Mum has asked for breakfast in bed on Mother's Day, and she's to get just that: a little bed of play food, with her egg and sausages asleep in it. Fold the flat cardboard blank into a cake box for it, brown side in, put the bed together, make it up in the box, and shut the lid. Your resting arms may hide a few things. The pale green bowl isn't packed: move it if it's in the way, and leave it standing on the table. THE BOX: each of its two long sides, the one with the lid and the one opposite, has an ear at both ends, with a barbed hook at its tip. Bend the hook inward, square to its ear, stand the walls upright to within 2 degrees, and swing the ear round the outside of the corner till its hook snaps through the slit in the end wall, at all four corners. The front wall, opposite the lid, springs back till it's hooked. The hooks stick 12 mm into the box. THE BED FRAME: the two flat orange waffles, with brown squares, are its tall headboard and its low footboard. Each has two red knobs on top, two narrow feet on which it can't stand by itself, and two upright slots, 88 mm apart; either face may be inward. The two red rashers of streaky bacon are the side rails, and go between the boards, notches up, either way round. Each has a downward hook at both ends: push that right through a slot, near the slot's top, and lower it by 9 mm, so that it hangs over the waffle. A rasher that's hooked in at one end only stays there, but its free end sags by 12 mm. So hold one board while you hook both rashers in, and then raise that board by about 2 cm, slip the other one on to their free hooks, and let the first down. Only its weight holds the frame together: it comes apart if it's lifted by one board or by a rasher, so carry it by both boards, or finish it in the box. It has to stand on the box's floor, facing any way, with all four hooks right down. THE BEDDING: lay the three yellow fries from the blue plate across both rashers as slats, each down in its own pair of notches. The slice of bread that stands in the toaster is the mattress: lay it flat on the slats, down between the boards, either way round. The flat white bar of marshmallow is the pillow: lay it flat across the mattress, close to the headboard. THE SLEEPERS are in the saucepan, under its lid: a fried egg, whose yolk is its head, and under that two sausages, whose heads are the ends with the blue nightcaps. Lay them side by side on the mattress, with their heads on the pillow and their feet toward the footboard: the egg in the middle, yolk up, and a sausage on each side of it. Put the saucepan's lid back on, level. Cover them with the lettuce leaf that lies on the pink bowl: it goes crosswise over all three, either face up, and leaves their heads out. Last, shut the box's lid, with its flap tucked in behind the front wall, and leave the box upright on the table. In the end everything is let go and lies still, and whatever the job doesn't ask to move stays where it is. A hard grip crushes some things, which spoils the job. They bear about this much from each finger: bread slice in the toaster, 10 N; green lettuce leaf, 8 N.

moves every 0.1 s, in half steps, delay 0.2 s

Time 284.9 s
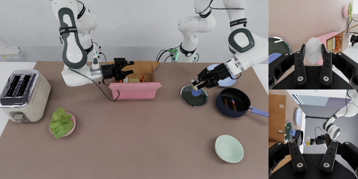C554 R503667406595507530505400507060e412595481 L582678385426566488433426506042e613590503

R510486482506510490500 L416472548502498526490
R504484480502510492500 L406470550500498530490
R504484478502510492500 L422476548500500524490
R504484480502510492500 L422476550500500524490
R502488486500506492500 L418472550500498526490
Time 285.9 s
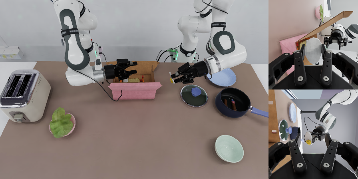C554 R507665404597500524500400499060e413595482 L551671390408537484462408503042e611590506

L428476548500498522490
L428478550500498522490
L424476548502496524490
L416474548502496526490
L428480546502498522490
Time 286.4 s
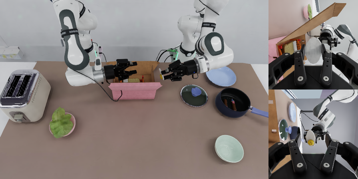C554 R507665404597500524500400499060e412595481 L538667393404523482476403503042e610590507

L436486542502498518490
L448490534502496516490
L452494530502496516490
L456498528502498514490
L462500526502500512490
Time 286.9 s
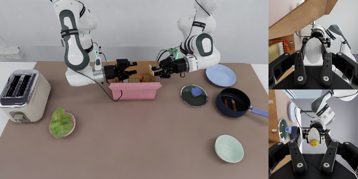C554 R507665404597500524500400499060e412596481 L524664397403508477491400501042e609590507

L468500522502500510490
L470498522502500508490
L472496522502502508490
L472496524502502508490
L472496524502502508490
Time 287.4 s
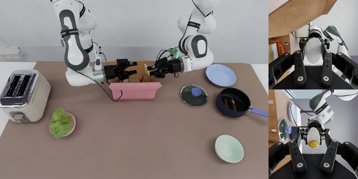C554 R507665404597500524500400499060e412596481 L519665397403504475496400500042e608590505

L478496524500502508490
L484496524500502506490
L488496522500504504490
L492494522
L492492522
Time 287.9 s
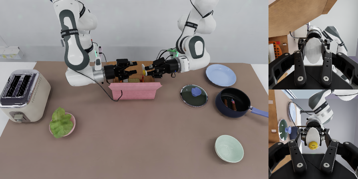C554 R507665404597500524500400499060e412596481 L517665397403502474498400500042e607590504

L492492522
L492494522
L496494516
L502494510
L504492506
L506492504
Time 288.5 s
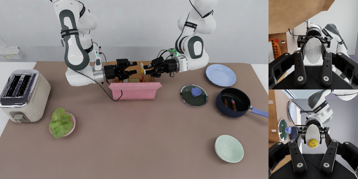C554 R507665404597500524500400499060e412596481 L515665400403501476500400500042e607590504

L506492504
L504494504
L502496502
hold
hold
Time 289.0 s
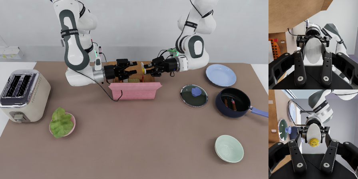C554 R507665404597500524500400499060e413596481 L516664400403500476500400500042e607590505

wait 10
R522498510500498502500
R546496518500496502500
R554496520
R556500518
R540504510
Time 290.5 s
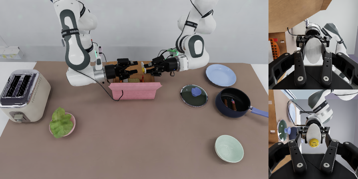C554 R510664406597499525499400500060e413596481 L516664400403500476500400501042e607590506

R526506502
R514506496
R510506494
R510508494
R510508494
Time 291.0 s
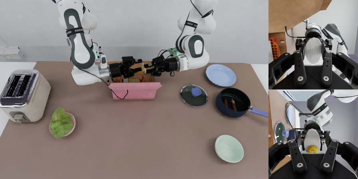C554 R514663408596499527499400500060e414596482 L516664400403500476500400501042e607590506

R510506496
R510502500
R506500500502500502460
R504500500502500502460
R500500500502500502460
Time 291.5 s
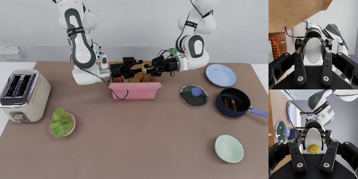C554 R515664407597500525500400500060e414596482 L516664400403500476500400500042e607590505

R500500500500500500460
R500500502500500500460
R500500502500500500460
R500500502500500500460
R500500502
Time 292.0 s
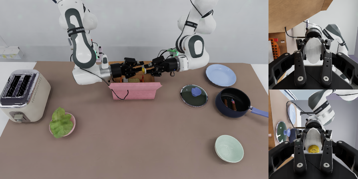C554 R515664407597501525501400499040e414596482 L516664400403500476500400500042e607590505

R498500502
R500500502
R500500502
L498500500500500500516
L498500500500500500516
L498500500500500500516
L500500500500500500511
hold
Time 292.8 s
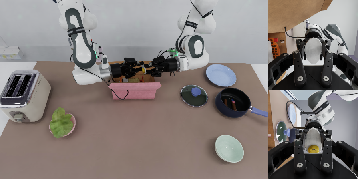C554 R515664407597501525501400499040e415596482 L515664400403500476500400500058e607590505

L504502500
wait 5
L530500506
L558500514
R478500494 L582500522
R458498490 L596498538
R450498494488492496490 L602494544500506496500
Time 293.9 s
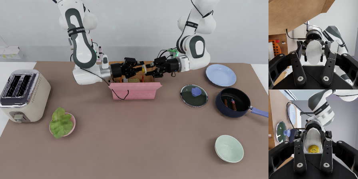C554 R516664407597501525501400499040e414596482 L519665399403501474500400500058e608590506

R448498504476484494490 L604492544498510488500
R458500512472480494490 L580488542498510488500
R466502514468476494490 L578490530498512482500
R470504516466474492490 L578498524500514476500
R470506514466474492490 L580502516500514472500
